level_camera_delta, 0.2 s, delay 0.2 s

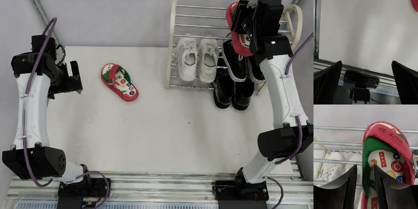R 290 542 666, -3 24 97, 100 3 2, 27. L -323 694 455, -11 90 41, 97 1 25, 86. Camera 975, 0 86 50, 100 0 0

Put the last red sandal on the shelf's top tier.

R488481427500497500501 L500500500500500500501
